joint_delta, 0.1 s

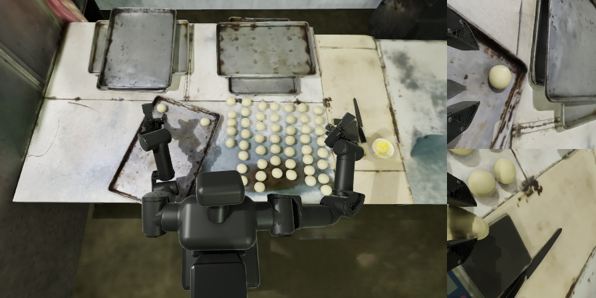R joints -6 -62 -11 -83 -90 49 -41, 497 -664 103, 54 -41 -73, -60 -80 0, 45. L joints -25 4 6 -116 -36 89 -37, 567 358 111, 72 9 -68, 11 -99 0, 72. Camera -33 -8 1274, 33 -1 -95, 0 -100 1

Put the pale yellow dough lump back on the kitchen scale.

R317512604676588510553498
